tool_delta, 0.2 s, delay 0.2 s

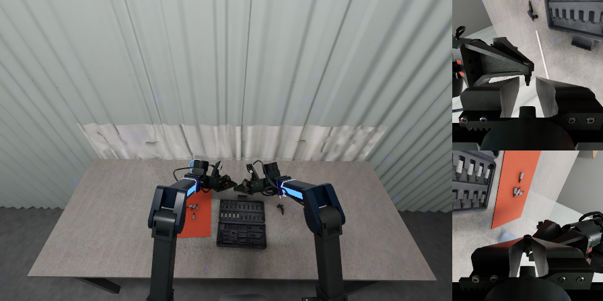R 49 835 510, -87 47 13, -49 -81 -31, 11. L 36 829 527, 86 47 19, -51 82 27, 22. Camera 1016, 0 74 67, 100 0 0

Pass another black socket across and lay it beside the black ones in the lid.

R500500500500500500489 L498501500500501500478
